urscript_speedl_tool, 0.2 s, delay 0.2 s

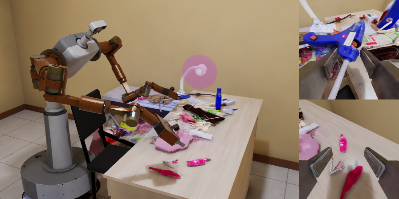R 136 663 1264, 70 68 23, 26 6 -96, 52. L 183 740 2075, 67 52 53, 62 0 -78, 35. Camera 824, 0 34 94, 100 0 0

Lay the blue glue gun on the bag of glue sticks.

speedl(in_tool([0.000, 0.000, 0.000, 0.00, 0.00, 0.00]), a=5) # right
rq_move(97) # right
speedl(in_tool([0.081, 0.071, 0.173, 0.12, -0.01, -0.07]), a=5) # left
rq_move(224) # left
